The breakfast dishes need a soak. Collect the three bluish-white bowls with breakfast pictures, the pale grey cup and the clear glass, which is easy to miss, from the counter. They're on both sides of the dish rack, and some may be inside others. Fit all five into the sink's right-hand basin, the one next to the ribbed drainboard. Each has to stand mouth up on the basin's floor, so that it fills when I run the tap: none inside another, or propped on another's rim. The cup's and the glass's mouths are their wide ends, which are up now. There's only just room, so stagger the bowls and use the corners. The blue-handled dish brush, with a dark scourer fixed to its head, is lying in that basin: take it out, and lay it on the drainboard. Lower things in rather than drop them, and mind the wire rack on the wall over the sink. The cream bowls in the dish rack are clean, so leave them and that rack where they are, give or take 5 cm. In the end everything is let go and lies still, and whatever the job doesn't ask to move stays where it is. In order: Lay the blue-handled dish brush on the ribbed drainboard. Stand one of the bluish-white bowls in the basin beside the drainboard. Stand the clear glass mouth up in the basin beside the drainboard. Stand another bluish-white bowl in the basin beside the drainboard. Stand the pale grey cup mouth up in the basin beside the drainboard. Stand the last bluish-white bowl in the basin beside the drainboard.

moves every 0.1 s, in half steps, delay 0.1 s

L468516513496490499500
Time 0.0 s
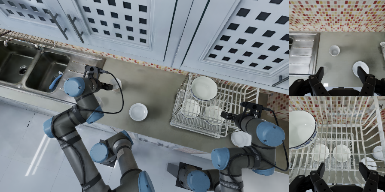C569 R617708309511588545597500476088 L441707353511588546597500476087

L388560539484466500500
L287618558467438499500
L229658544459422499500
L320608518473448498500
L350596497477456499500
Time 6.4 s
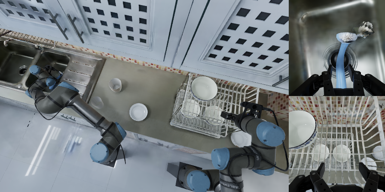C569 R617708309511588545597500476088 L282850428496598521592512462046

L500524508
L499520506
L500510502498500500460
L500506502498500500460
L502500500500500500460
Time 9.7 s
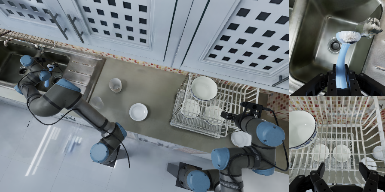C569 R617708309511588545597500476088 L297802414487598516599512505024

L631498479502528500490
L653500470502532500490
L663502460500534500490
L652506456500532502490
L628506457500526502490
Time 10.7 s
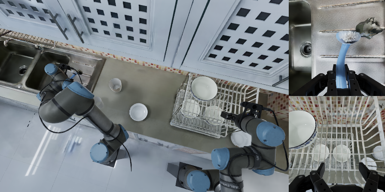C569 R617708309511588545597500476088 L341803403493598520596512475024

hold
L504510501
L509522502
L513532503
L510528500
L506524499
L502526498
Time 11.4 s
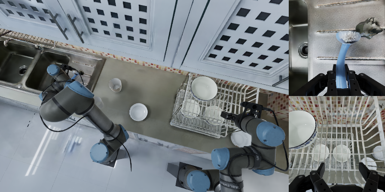C569 R617708309511588545597500476088 L343807404493598520596512475024

L502524498
L502520498
L502514498
L500514498
L502510498500502498520
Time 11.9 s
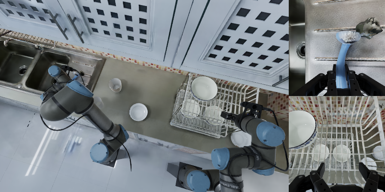C569 R617708309511588545597500476088 L343810404493598520596512475024

L502508498500502498520
L502506498500502500520
L500506498500500500511
L500480498
L500454500
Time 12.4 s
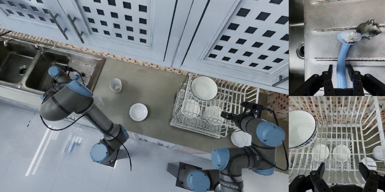C569 R617708309511588545597500476088 L343811403493598520596512474044

L516418497
L531404491500502498500
L562408482499504494500
L579422478496506493500
L593430475498506492495
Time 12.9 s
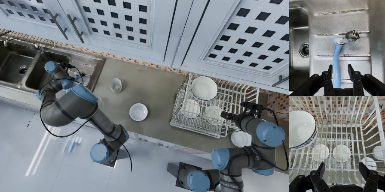C569 R617708309511588545597500476088 L352792401497598519596508472044

L593430475498506492495
L593430475498506492493
L593430475496506493500
L595430475498506492500
L593430475498504492500
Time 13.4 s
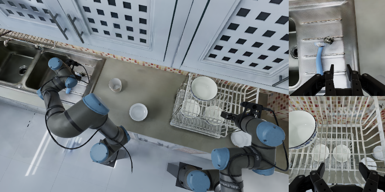C569 R617708309511588545597500476088 L373776395504599516594502467036

L591432476498504492500
L588434474496506493500
L573444480498506492495
L558454485499504494495
L529476493
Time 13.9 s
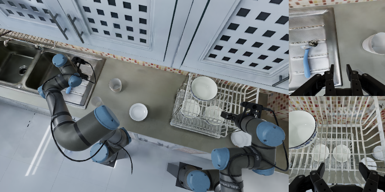C569 R617708309511588545597500476088 L392763389511598514593495464031

L512488497
hold
hold
L526506498500504500500
L598528488499516496500
L693560467496532491500
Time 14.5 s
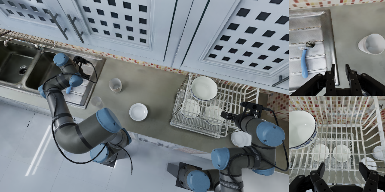C569 R617708309511588545597500476088 L399763389512598513592494461031

L768584432495546487500
L686558444496532493500
L690562415494534493500
L704572379492538492500
L679562392494534491500
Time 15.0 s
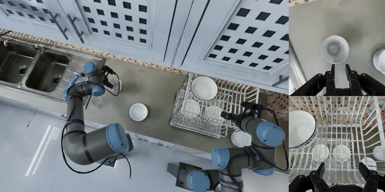C569 R617708309511588545597500476088 L450780370523597503575485435031

L642552391494530493500
L617548390494528493500
L617550384492528493500
L548520448497512497500
L511506487
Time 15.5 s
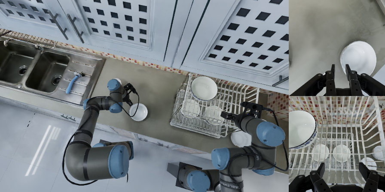C569 R617708309511588545597500476088 L475790348527596493560478423031

hold
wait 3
L506510501
L511520504
L515530503
L515530503
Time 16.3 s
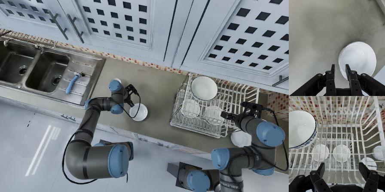C569 R617708309511588545597500476088 L477793349527596494560478423031

L513524501
L510526500
L507530496
L507532494
L505526495
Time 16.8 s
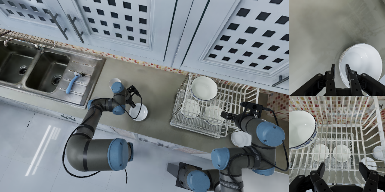C569 R617708309511588545597500476088 L479799349527596494560478423031

L503520495
L503512497500500502468
L502506498500500502468
L500504498500500502471
L500504498500500500486
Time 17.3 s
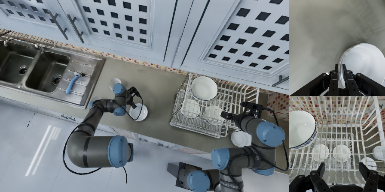C569 R617708309511588545597500476088 L479802348526596494560479423006

L500504498500500500493
L500504498498500500493
L486478501498496500493
L475454506498490500493
L440430517498478500493
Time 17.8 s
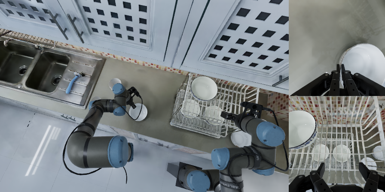C569 R617708309511588545597500476088 L477798349526596494562479424006

L417426525498468500493
L400424528498462500493
L400424528498462500493
L400424528498462500493
L400424528498464500493
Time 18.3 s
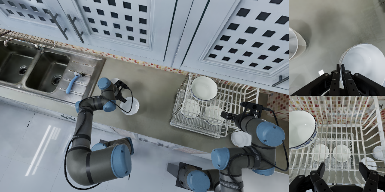C569 R617708309511588545597500476088 L457781354527596500580477445006

L419438524498470500493
L435450519498476500493
L465474510500486502493
L484488503500494502493
hold
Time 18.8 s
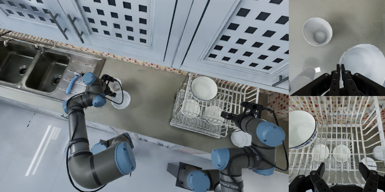C569 R617708309511588545597500476088 L444772358526596504588478459006

hold
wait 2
L490498510500496500493
L460490542500484500493
L416484582498468500493
L365478620498450500493
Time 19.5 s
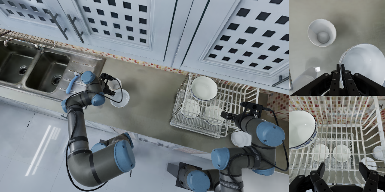C569 R617708309511588545597500476088 L437770365526597506592478467006

L319482643498436502493
L270492656498424502493
L231508652496416501493
L316510592498444498493
L298522578498442498493
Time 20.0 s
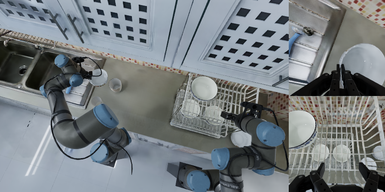C569 R617708309511588545597500476088 L388769397518597516595478522006

L254538573500432500493
L281534563500442500493
L285546538500444498493
L259560523500436498493
L289554516500444498493
